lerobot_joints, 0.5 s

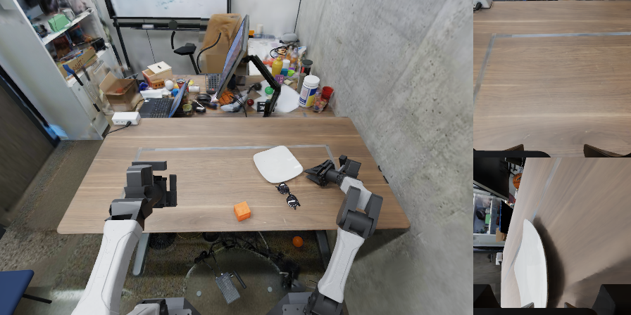R joints -27 143 103 -6 -55 39, 551 -360 35, 74 53 -41, -20 -41 -89, 36. L joints -1 71 71 -42 1 1, 330 244 222, 73 -2 -68, -3 -100 0, 74. Camera -65 18 888, 65 -4 -76, -4 -100 1
{"right_j1.pos": -27.2, "right_j2.pos": 142.7, "right_j3.pos": 103.5, "right_j4.pos": -5.6, "right_j5.pos": -54.5, "right_j6.pos": 38.8, "right_grip.pos": 49, "left_j1.pos": -0.5, "left_j2.pos": 71.5, "left_j3.pos": 70.7, "left_j4.pos": -42.1, "left_j5.pos": 0.9, "left_j6.pos": 0.5, "left_grip.pos": 100}

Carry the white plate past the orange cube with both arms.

{"right_j1.pos": -24.2, "right_j2.pos": 148.1, "right_j3.pos": 110.4, "right_j4.pos": -3.1, "right_j5.pos": -53.8, "right_j6.pos": 42.9, "right_grip.pos": 49, "left_j1.pos": -0.5, "left_j2.pos": 71.5, "left_j3.pos": 70.7, "left_j4.pos": -42.1, "left_j5.pos": 0.9, "left_j6.pos": 0.5, "left_grip.pos": 100}
